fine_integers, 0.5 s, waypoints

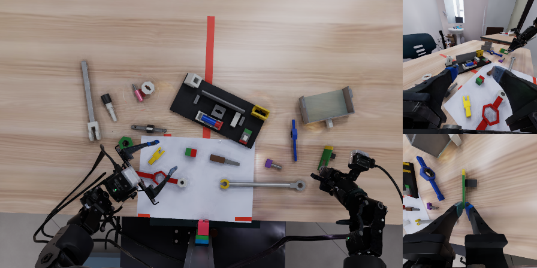R 227 -295 23, 43 26 -86, -25 -89 -39, 3. L 245 106 109, 61 -79 -1, -79 -61 -2, 68. Camera 222 20 1209, 7 0 -100, 4 -100 0
22705,-29464,2289,-26979,4729,-5602,334,24450,10561,10930,16781,-8454,16778,6839

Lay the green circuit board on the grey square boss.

22992,-29488,2381,-26971,4804,-5701,0,24448,10555,11002,16746,-8442,16804,7006
